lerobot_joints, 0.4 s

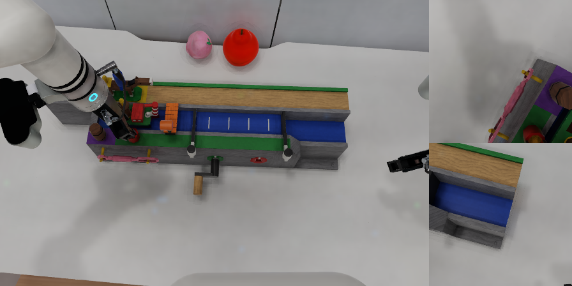R joints 54 46 -149 -105 86 53 33, 342 -275 170, 20 7 -98, 34 -94 0, 39. L joints -53 -70 129 78 95 74 20, 385 219 160, 10 -15 -98, 85 53 0, 29. Camera 112 40 771, 38 2 -93, 6 -100 0
{"right_j1.pos": 53.9, "right_j2.pos": 46.4, "right_j3.pos": -149.3, "right_j4.pos": -104.7, "right_j5.pos": 85.6, "right_j6.pos": 53.3, "right_j7.pos": 33.5, "right_grip.pos": 64, "left_j1.pos": -53.1, "left_j2.pos": -69.7, "left_j3.pos": 129.3, "left_j4.pos": 78.5, "left_j5.pos": 95.3, "left_j6.pos": 73.6, "left_j7.pos": 20.5, "left_grip.pos": 47}

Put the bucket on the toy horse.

{"right_j1.pos": 53.9, "right_j2.pos": 46.4, "right_j3.pos": -149.3, "right_j4.pos": -104.7, "right_j5.pos": 85.6, "right_j6.pos": 53.3, "right_j7.pos": 33.5, "right_grip.pos": 65, "left_j1.pos": -52.7, "left_j2.pos": -71.8, "left_j3.pos": 130.3, "left_j4.pos": 77.0, "left_j5.pos": 96.6, "left_j6.pos": 72.2, "left_j7.pos": 20.9, "left_grip.pos": 48}
